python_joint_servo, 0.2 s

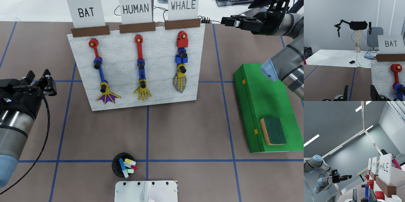R joints 65 -64 75 -116 -125 -87, 646 -283 360, -6 99 12, 84 12 -53, 27. L joints -16 -88 -135 -99 -32 -82, 462 326 331, 92 10 -37, 11 -99 0, 44. Camera 199 -14 797, 34 -2 -94, -1 -100 2
right.servo_j([1.133, -1.109, 1.302, -2.030, -2.186, -1.526])
right.gripper.move(0.027)
left.servo_j([-0.277, -1.534, -2.364, -1.721, -0.563, -1.432])
left.gripper.move(0.044)

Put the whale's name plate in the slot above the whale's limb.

right.servo_j([1.049, -1.360, 1.610, -2.155, -2.161, -1.627])
right.gripper.move(0.026)
